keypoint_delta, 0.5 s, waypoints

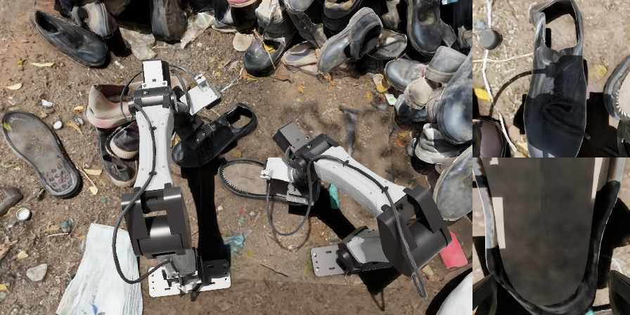R 162 1020 281, 2 100 2, 18 -2 98, 80. L -97 919 417, 37 89 27, 60 0 -80, 97. Camera 1063, 0 94 33, 100 0 0

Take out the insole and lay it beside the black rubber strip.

R499527499502499505501499496 L500500500503500496497500504
